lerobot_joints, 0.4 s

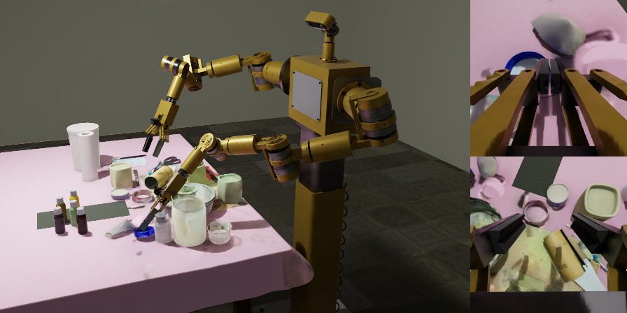R joints -18 52 42 -88 56 94 30, 605 -254 171, 46 19 -87, 35 -94 -2, 68. L joints 20 109 0 -18 -35 58 -55, 699 86 25, 66 5 -75, -20 -95 -24, 2. Camera 927 1681 861, -32 -88 -34, -94 34 0
{"right_j1.pos": -18.1, "right_j2.pos": 51.6, "right_j3.pos": 41.9, "right_j4.pos": -87.9, "right_j5.pos": 56.0, "right_j6.pos": 94.1, "right_j7.pos": 30.2, "right_grip.pos": 75, "left_j1.pos": 19.9, "left_j2.pos": 109.5, "left_j3.pos": 0.0, "left_j4.pos": -17.5, "left_j5.pos": -34.9, "left_j6.pos": 58.2, "left_j7.pos": -55.0, "left_grip.pos": 2}

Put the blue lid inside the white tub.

{"right_j1.pos": -18.1, "right_j2.pos": 51.5, "right_j3.pos": 41.9, "right_j4.pos": -87.9, "right_j5.pos": 56.0, "right_j6.pos": 94.1, "right_j7.pos": 30.2, "right_grip.pos": 77, "left_j1.pos": 17.4, "left_j2.pos": 107.3, "left_j3.pos": 1.4, "left_j4.pos": -23.7, "left_j5.pos": -37.2, "left_j6.pos": 62.1, "left_j7.pos": -56.6, "left_grip.pos": 0}
